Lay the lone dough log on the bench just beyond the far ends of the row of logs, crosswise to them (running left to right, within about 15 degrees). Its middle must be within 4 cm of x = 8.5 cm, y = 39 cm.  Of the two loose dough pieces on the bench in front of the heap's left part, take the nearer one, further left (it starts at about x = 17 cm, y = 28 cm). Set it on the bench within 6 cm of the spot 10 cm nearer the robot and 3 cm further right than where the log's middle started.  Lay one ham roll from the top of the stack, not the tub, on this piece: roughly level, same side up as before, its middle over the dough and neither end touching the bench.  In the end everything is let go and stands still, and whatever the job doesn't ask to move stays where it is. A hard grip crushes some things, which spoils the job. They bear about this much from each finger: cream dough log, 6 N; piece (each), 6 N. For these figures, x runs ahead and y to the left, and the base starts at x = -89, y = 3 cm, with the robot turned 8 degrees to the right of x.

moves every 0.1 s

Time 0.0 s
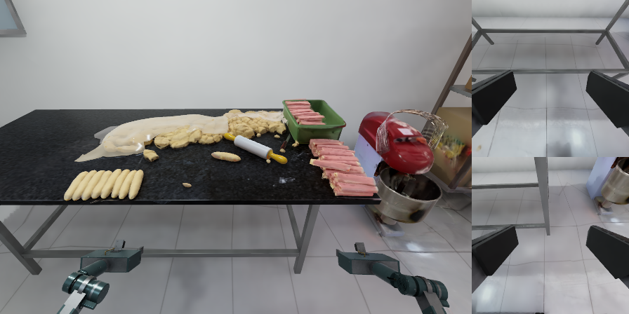C534 R605691378502567574600501497080e606646240 L399688380502566575600499498080e391646240 E500534

R498497502e501500502
R490488507500498502500e503499508 L499498502
R480478514500494504500e506498516 L500498502
R471468519500492505500e509497523
R464458520500490505500e513495530
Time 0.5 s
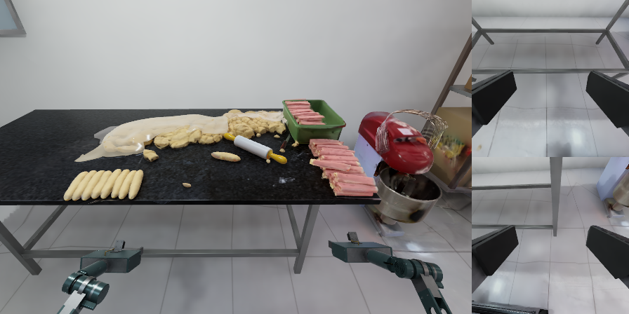C534 R597684383493569572600506504080e608645246 L399688380502566575600499498080e391646240 E500534

R458449519500486505500e516492536
R454443514499484505500e518488541
R453438507498482503500e520483545
R454435498497479501500e521479548
R458434488496477499500e522474549
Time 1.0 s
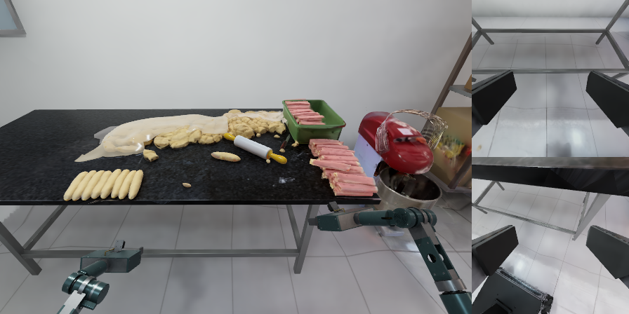C534 R570651386464573558591515539080e620635270 L399688380502566575600499498080e391646240 E500534

R465437477496476496500e523469548
R475441468496476493500e524464544
R486446460495476490500e524460542
R498451455494477487500e523457538
R510456453495478485500e523455533
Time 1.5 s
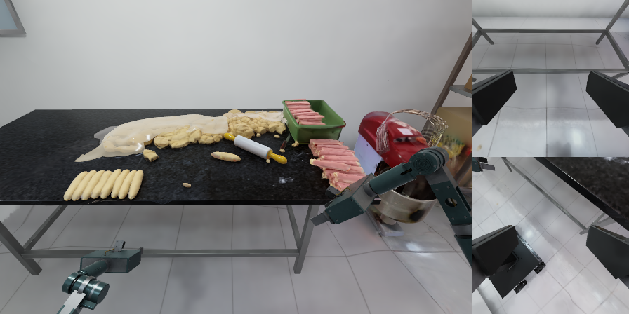C534 R562623364459587528567508574080e633615292 L399688380502566575600499498080e391646240 E500534

R520460452495479484500e522454528
R528465453494482482500e521455523
R534466457495484482500e519456518
R536469461495486484500e517461512
R536472466496488485500e515465508
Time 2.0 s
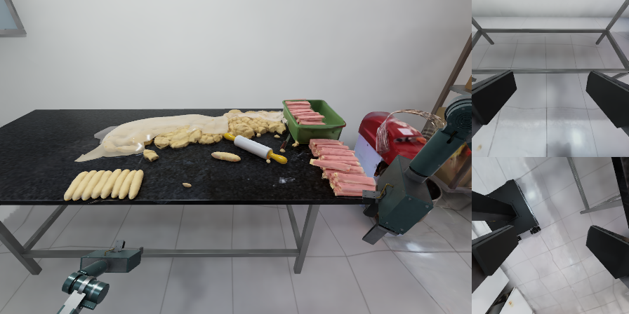C534 R580606339484599506543501590080e644593302 L399688380502566575600499498080e391646240 E500534

R533476472497490486500e513470505
R527480477497493489500e510476503
R520485484498495493500e507483502
R511491491499497496500e504491501
R502497497e501496501
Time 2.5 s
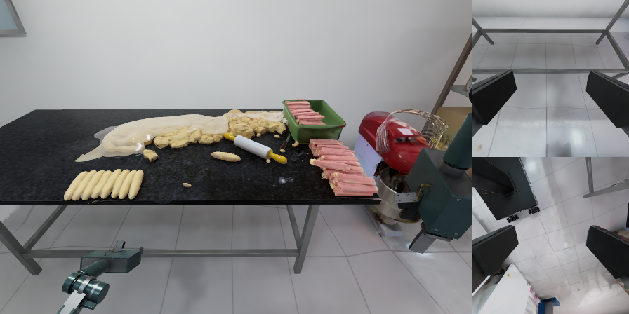C534 R592598330500600500535500594080e648582304 L399688380502566575600499498080e391646240 E500534

R498500499
R498500499
R497500500
R497500500
R498500499
L504498502500501499500e500500503
L519494508499503497500e502500512
L538487516497506496500e505500525
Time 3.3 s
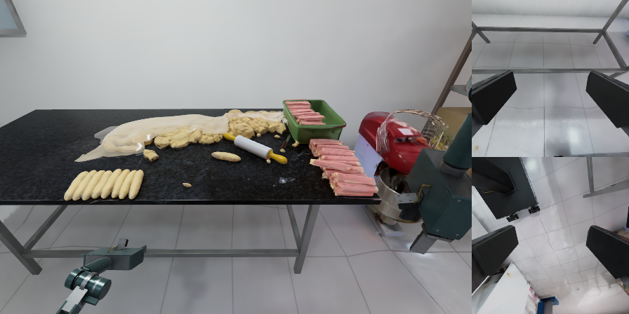C534 R592598329501600500534500594080e648582304 L405687382506567574600496495080e391645244 E500534

L558478522496510494500e507498537
L575468524496515492500e509496546
L589457521495520493500e511491554
L599446514495524495500e513486561
L605437502496529497500e514479564
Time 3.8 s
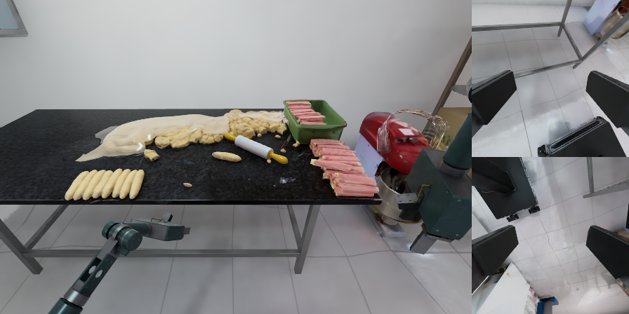C534 R592598329501600500534500594080e648582304 L445670390535572560593483466080e396642268 E500534

L603430487496533500500e515472567
L595427472497536505500e516464567
L582428458499539509500e517457565
L565433448501540513500e517451560
L544442442502540517500e516446554
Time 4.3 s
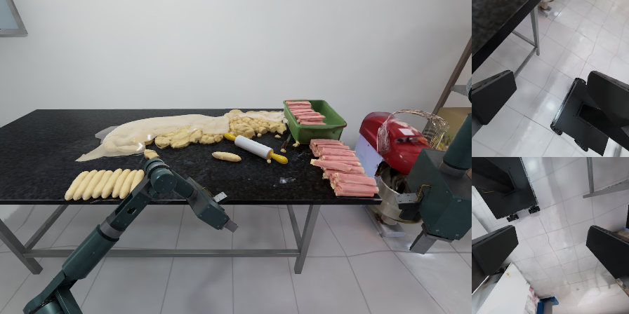C534 R592598329501600500534500594080e648582304 L495632366553584515543489411080e407619304 E500534

L524450441503538520500e516443547
L507457446504535522500e516443539
L494464453505532523500e515444531
L485469463505527522500e513448524
L480474472504523520500e511455518
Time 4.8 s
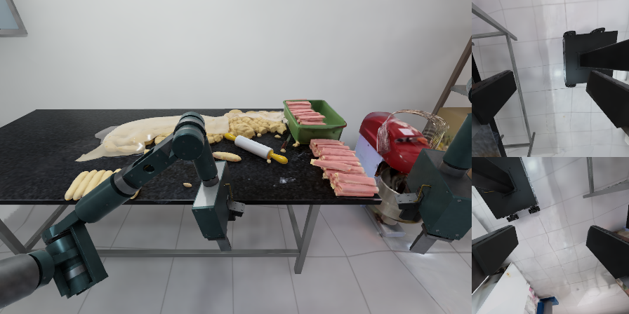C534 R592598329501600500534500594080e648582304 L493612339516599497485500401080e415591322 E500534

L480479480504518517500e509463512
L484484487503512513500e507472508
L491490494502506508500e504483504
L497496499501502503500e502494501
hold
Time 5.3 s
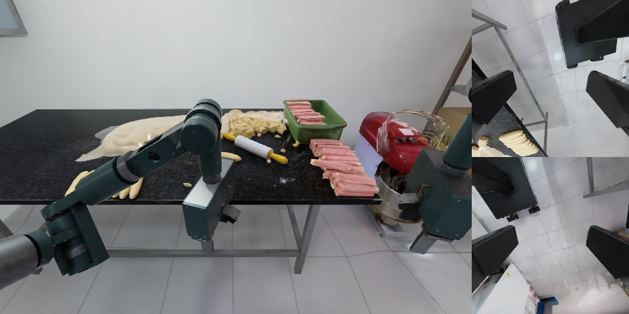C534 R592598329501600500534500594080e648582304 L487606335499600500469500405080e417580326 E500534

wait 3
B505500501
B510500501
B515500501
B518500500
B519500500
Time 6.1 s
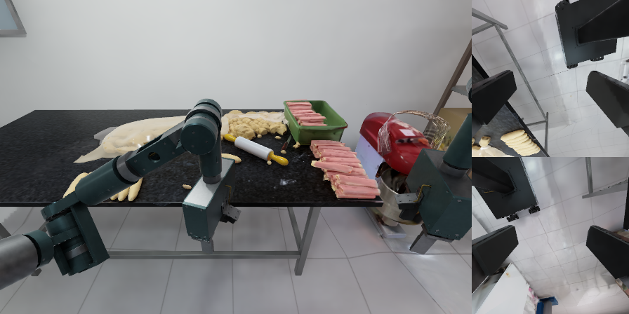C533 R594604328501600500534500594080e651588303 L490612333499600500469500405080e420586324 E500534

B519500500
B519500500
B518500500
B518500500
B518500500
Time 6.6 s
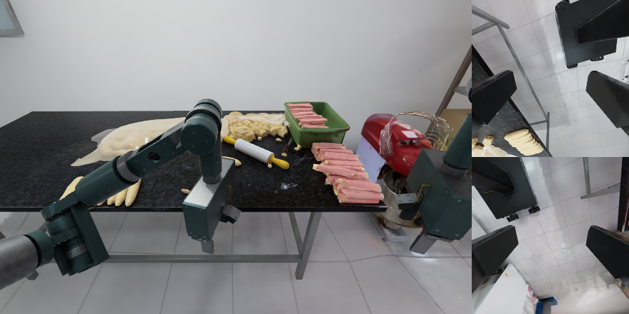C534 R592599327501600500534500594080e648583302 L488607333499600500469500405080e418581325 E500534

B519500500
B519500500
B519500500
B519500500
B519500500
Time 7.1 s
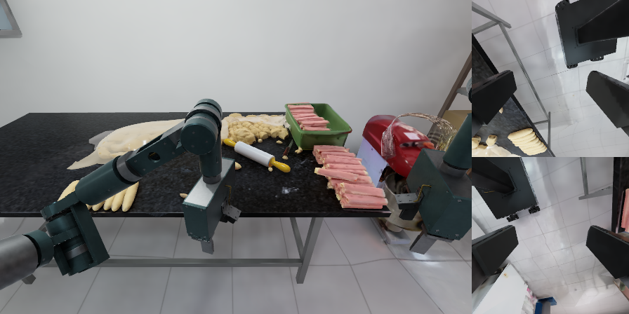C534 R596605327501600500533500594080e652589302 L491613332499600500470500405080e422587322 E500534

B519500500
B519500500
B519500500
B519500500
B519500500
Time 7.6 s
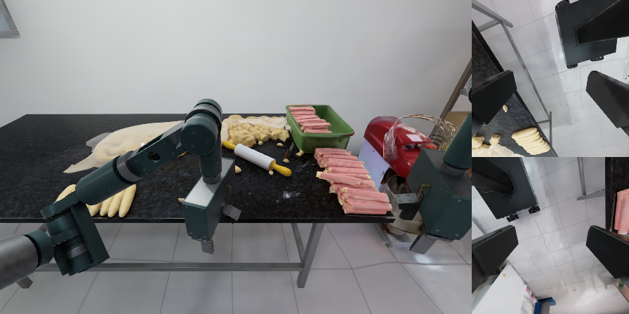C534 R593598329501600500534500594080e649582303 L488606334499600500469500405080e419580326 E500534

B519500500
B519500500
B519500500
B518500500
B518500500
